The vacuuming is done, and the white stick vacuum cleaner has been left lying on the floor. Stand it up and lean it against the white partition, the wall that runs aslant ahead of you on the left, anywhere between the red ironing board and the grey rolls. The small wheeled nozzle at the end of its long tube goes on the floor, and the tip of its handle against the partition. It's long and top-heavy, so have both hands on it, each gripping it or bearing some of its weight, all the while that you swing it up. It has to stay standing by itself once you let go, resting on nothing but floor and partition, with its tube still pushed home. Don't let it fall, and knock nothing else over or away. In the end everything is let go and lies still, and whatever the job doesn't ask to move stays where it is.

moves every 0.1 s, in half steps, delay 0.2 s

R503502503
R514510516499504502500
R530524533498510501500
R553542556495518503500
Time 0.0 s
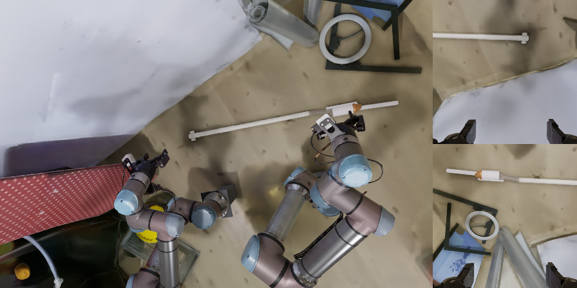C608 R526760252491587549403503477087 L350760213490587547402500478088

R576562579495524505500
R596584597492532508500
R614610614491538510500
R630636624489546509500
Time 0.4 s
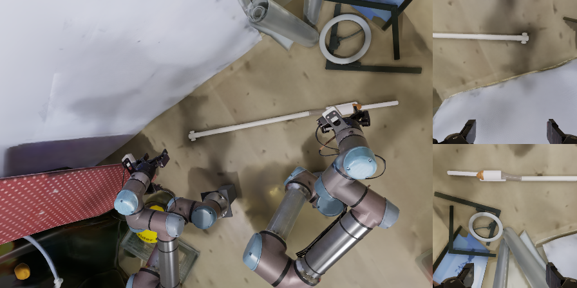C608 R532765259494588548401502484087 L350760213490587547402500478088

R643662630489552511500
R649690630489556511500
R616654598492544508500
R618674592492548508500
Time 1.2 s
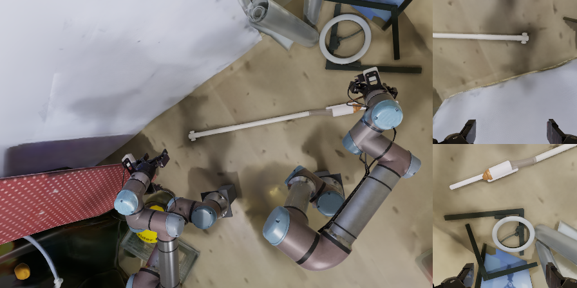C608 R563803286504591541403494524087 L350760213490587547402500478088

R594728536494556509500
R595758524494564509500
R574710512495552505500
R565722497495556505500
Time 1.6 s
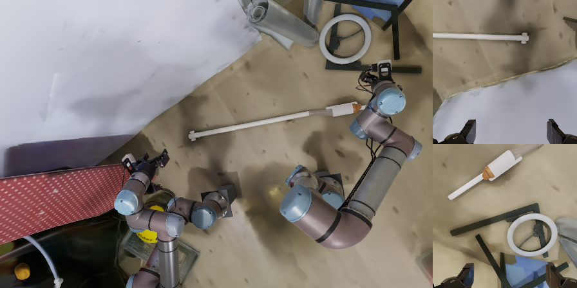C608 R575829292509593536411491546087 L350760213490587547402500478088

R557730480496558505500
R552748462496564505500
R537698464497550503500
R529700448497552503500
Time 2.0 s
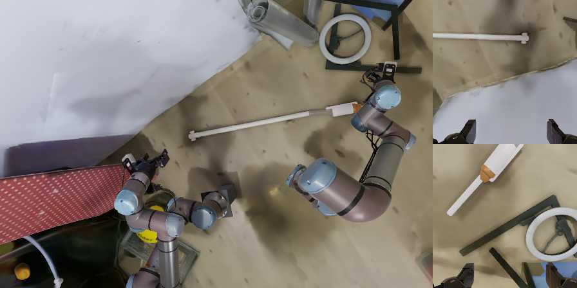C608 R583857292516594532425490565087 L350760213490587547402500478088

R520696435499554504500
R513702421499558502500
R504700408499560502500
R496690399499558502500
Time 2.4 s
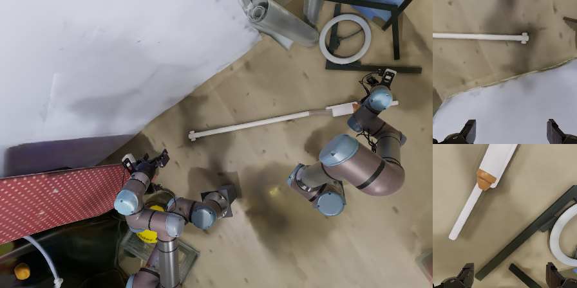C608 R587881286521594527442490581087 L350760213490587547402500478088

R490670398502554501500
R486648399502550501500
R484624407502544501500
R483600417502538501500
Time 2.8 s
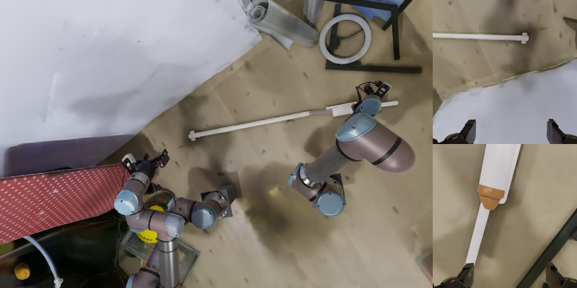C608 R586904274526594521462489592087 L350760213490587547402500478088

R483576431500530500500
R486554451500522500500
R490534466500514500500
R495520480500508500500
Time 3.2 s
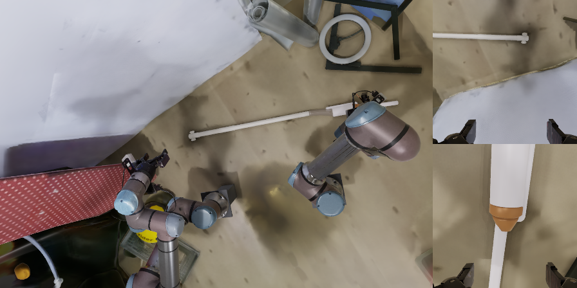C608 R584915265529594518477489597087 L350760213490587547402500478088

R497510489
R500506494
R499504498
R501502498
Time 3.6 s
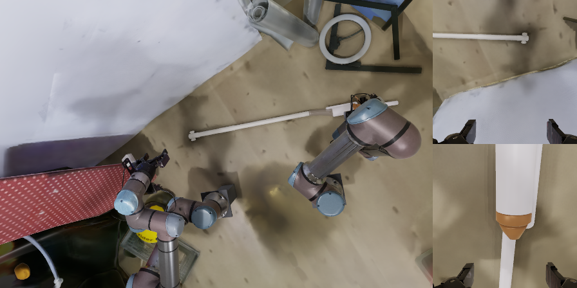C608 R584917263529594517480489597087 L350760213490587547402500478088

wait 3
L504500507
L514504525498506499500
L533508555498512499500
L558516590496522499500
L586526627494530498500
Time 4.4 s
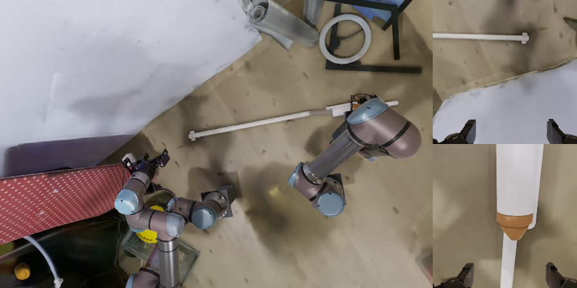C608 R584917262529594517480489597087 L351761214490588547402500479088

L618542661492540498500
L650560690490548497500
L626552654492540498500
L651570669493546496500
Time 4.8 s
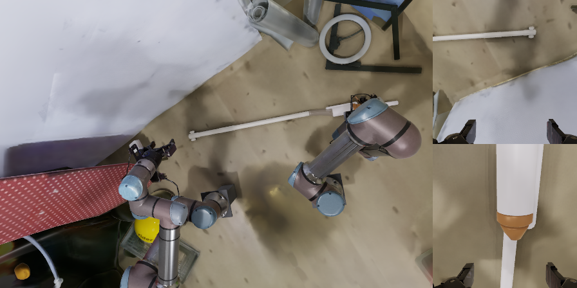C608 R584917262529594517480489597087 L362764230497589546400501492088

L681592682493552496500
L651578647495542496500
L686606662493550496500
L642584617495536496500
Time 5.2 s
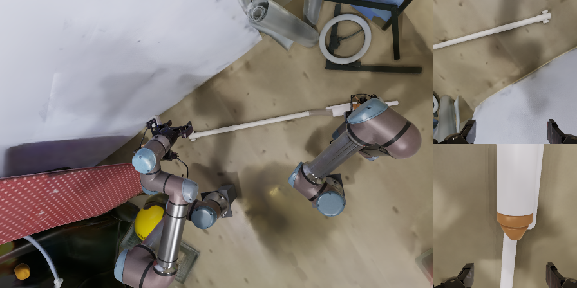C608 R584918262529594517480489597087 L381773251507590542401502512088

L686616633493546496500
L729656643493556496500
L692634616493546496500
L733672617493554496500
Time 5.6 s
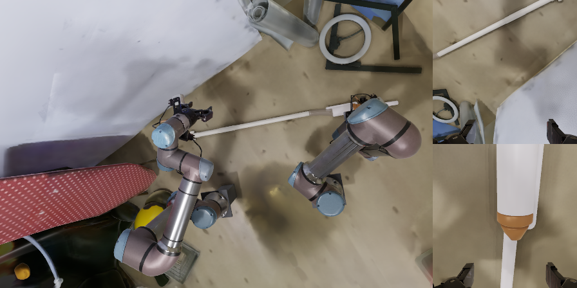C608 R584918262529594517480489597087 L401785267515591538404504529088

L674632583495540496500
L716674581493550496500
L665636557495538496500
L710684553495548496500
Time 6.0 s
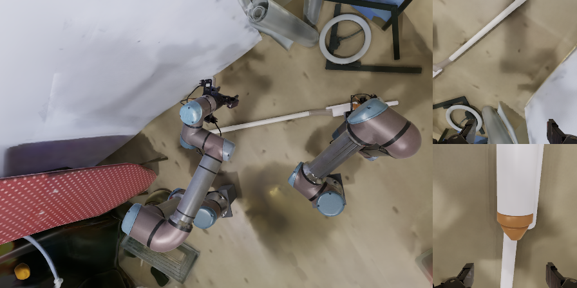C608 R584917262529594517480489597087 L426804280524592531412507548088

L660646535497538497500
L704696526495548495500
L657654516497536495500
L694702503495546495500
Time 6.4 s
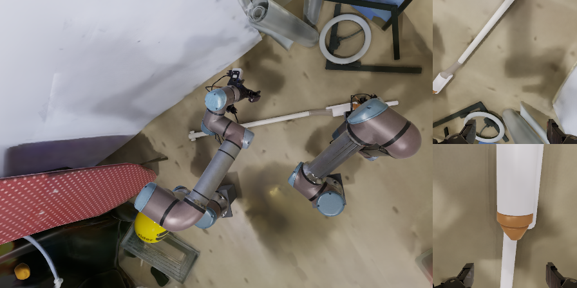C608 R584917262529594517480489597087 L448823286530592524422509562088

L648658497495536495500
L681704481495544495500
L638660479495534496500
L664704460495542495500
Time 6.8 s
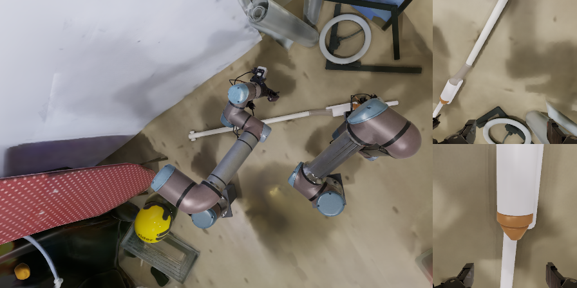C608 R584917262529594517480489597087 L468844287536592517434512574088

L623658465497532495500
L644698442495540495500
L652726421496546493500
L622686432495538495500
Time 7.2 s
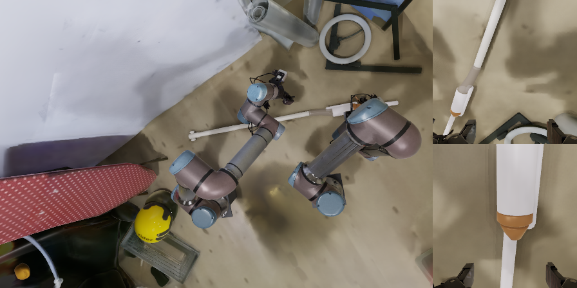C608 R584917262529594517480489597087 L486866283540591509447515583088

L625704414495540495500
L615706403495540495500
L607708394496540493500
L595696393496538493500
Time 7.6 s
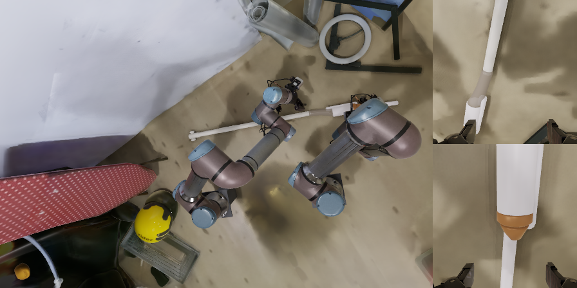C608 R584917262529594517480489597087 L502890274543590500462517591088

L576666404497532495500
L553624425497524495500
L532582451499514498500
L519548470499508498500
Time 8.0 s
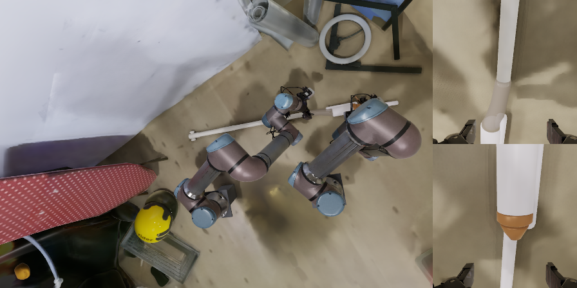C608 R584917262529594517480489597087 L513912262544589493476520595088

L509526484
L504512493
L503506497
L502504499
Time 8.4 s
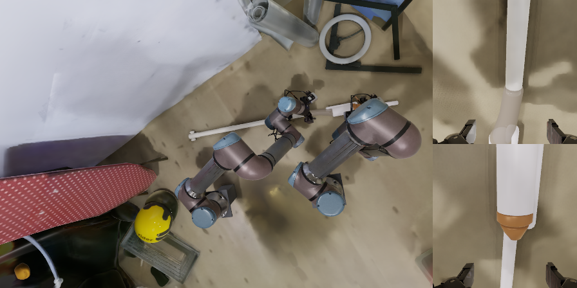C608 R584917262529594517480489597087 L515918258545589491480520596088

hold
hold
hold
hold
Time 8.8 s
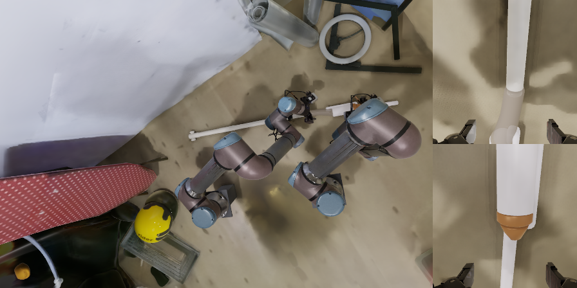C608 R584917262529594517480489597087 L515918258545589490480521596088

hold
R503512503500500500484 L504510499500500500493
R507522504500500500484 L509520498500500500493
R511534507500500500484 L516530496500500500493
R511542505 L518536496
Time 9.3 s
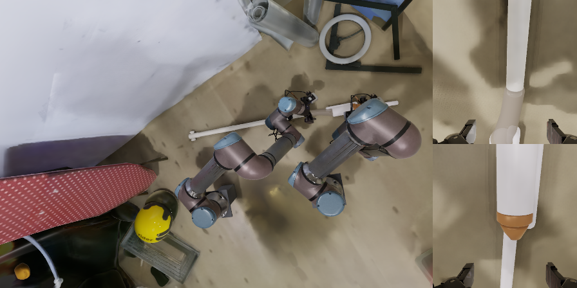C608 R584918263529594517480489597087 L516919258545589490480521596088

R511542505500500500494 L518538496
R511542505 L518536496
R509538505 L516532496
R509534505500500500483 L515530498500500500493
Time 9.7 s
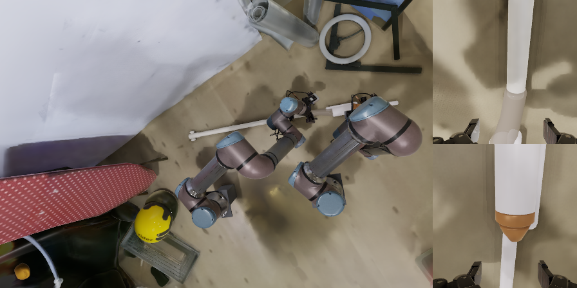C608 R586922264529594517480489597071 L518923257545589490480521596081

R509532505500500500483 L513528497500500500493
R508530502500500500483 L513526497500500500493
R508528502 L511524499
R506524502500500500494 L511522499
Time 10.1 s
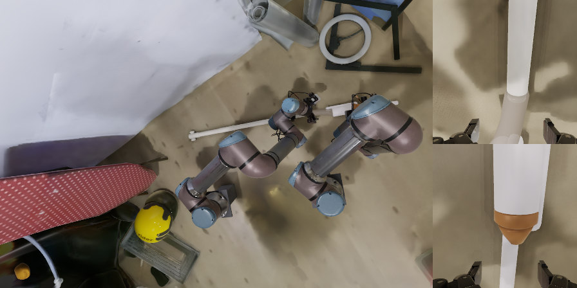C608 R587926264530594517480488597060 L519927257545589490480521596075

R506522502 L509518498
R506520502 L509516498
R504520501 L507516498
R504518501 L506514500
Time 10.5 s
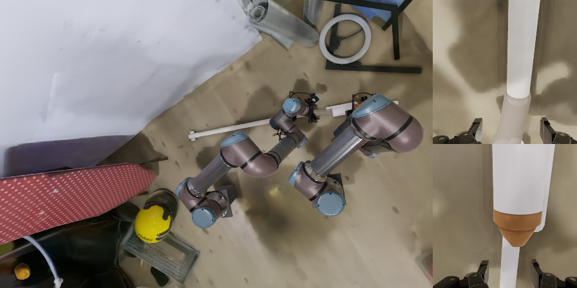C608 R588929265530594517480488597054 L521929257545589490481521596074

R504516501 L506512500
R502514501 L504512499
R502514501 L504510499
R502512501 L504510499
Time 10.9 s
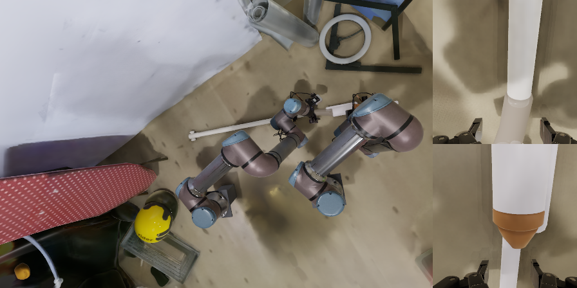C608 R588930265530594517480488597054 L522931256545589490481521596074

R502512501 L504508501
R502512499 L504508501
R502512499 L504508501
R502510499 L502508499
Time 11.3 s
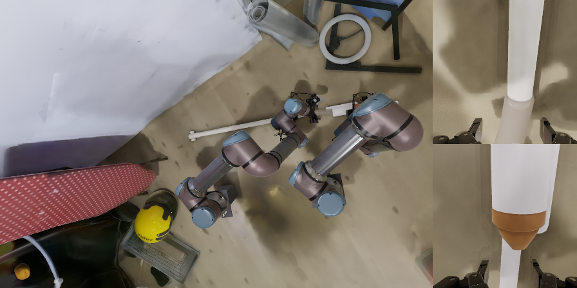C608 R588932265530594517480488597054 L522932256545589490481521596074

R502510499 L502508499
R502510501 L502508499
R502510501 L504508499
R500512500 L504508501
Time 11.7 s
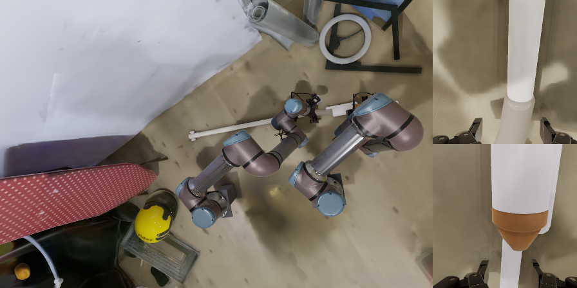C608 R589932265530594517480488597054 L523933256545589490481521596074

R500512500 L504508501
R501510498498500499460 L502506501501500502460
R501506498498500499460 L500504500501500502460
R501504498498500499460 L500502500499500502460
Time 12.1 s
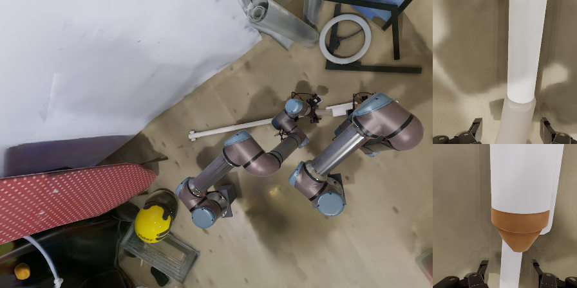C608 R589933266530594517480488597054 L523934256545589490481521596074

R499504498
R499504498499500502460 L500500500500500500460
R499504498499500502475 L500500500500500500460
R499504498499500502481 L500500500500500500460
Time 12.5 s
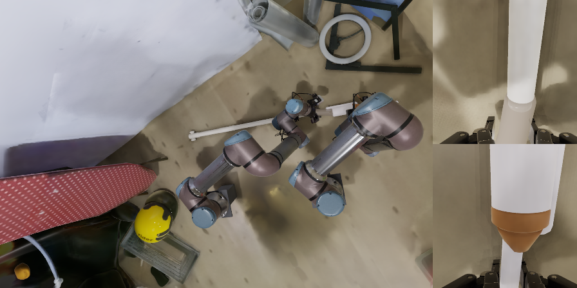C608 R589934266530594517480489597020 L523934256545589490481520596044

R499504498499500502481 L499500502500500500460
R499502498500500500480
R499502498
R499502498
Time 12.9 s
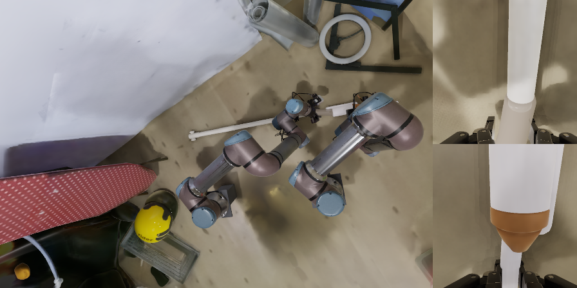C608 R589934266530594517480488597020 L523934256545589490481521596044

R499502498
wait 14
R496490501 L497492503502498499490
R495478505 L496482505
R494468509502498499490 L496472507
R492458512 L495462511505498497490
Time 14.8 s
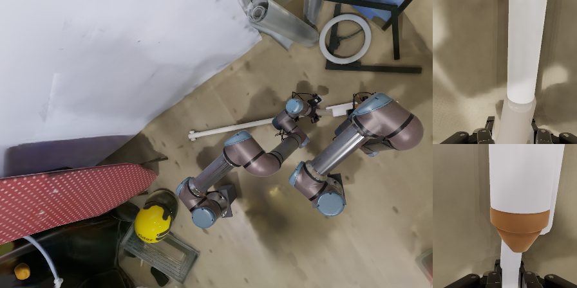C608 R589934266530594517480488597020 L523934256545589490481520596044

R496452515505498497490 L496454515505498497490
R495450517505498497490 L496452515505498495490
R495448517505498497490 L498452516505496495490
R495448517505498497490 L498452516505496495490
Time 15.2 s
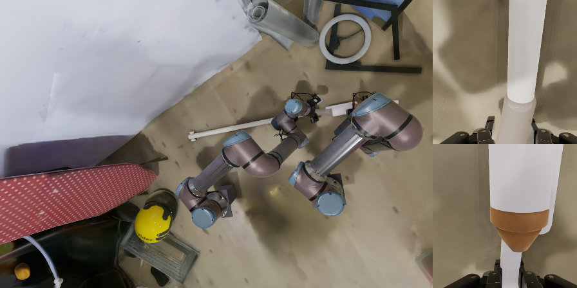C608 R588929267530594518479488597020 L522930257545589491480519596044

R498458514 L498460514505498497490
R496458514505498497490 L498460514505498497490
R496458515505498497490 L498460516505498497490
R495456517505498497490 L498458516505498495490
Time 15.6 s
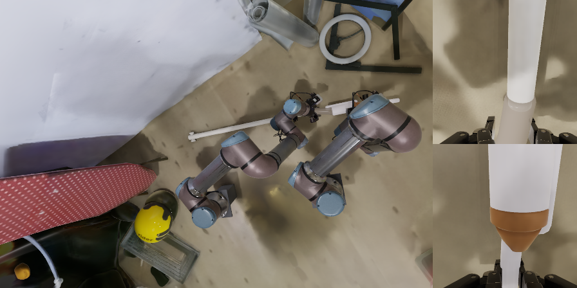C608 R588924269531593520479486597020 L522926258546588493479518596044

R495452517505498497490 L497454518507496496490
R495452519505498497490 L497454518507496496490
R495450519505498497490 L497452518507496496490
R495450519505498495490 L497452520505496495490
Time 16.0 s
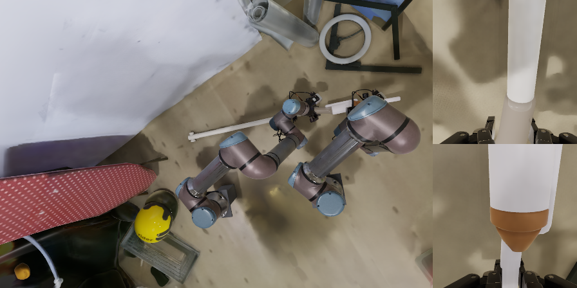C608 R587919270532592522478485596020 L521922259547588495479516596044

R495450519505498495490 L495452519505498495490
R496460514505498497490 L498460516505498495490
R496460514505498497490 L498460516505498495490
R496458515505498497490 L497460518505498495490
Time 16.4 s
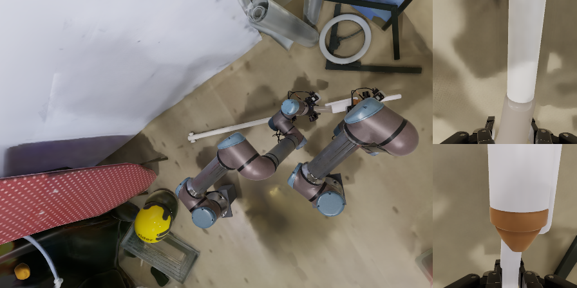C608 R586914273533591524476483596020 L521918261548588497478515596044

R495456517505498497490 L497458518505498495490
R495452519505498497490 L495456519505498495490
R493452519505498497490 L495454519505496495490
R493450519505498495490 L495452519507496496490
